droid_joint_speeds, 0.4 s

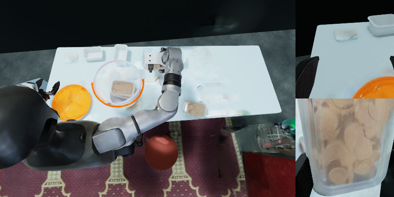R joints -48 -77 35 35 4 -10 66, 325 -333 143, 38 13 -91, 92 -13 37, 72. L joints 3 11 26 -26 -5 31 -39, 295 211 111, 93 -25 -29, -25 -97 3, 82. Camera -17 -239 764, 27 -2 -96, -9 -100 0

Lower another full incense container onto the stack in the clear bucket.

[-0.47, -0.15, -0.13, -0.82, 0.18, 1.30, 0.20, 0.62, 0.00, 0.00, 0.00, 0.00, 0.00, 0.00, 0.00, 0.00]
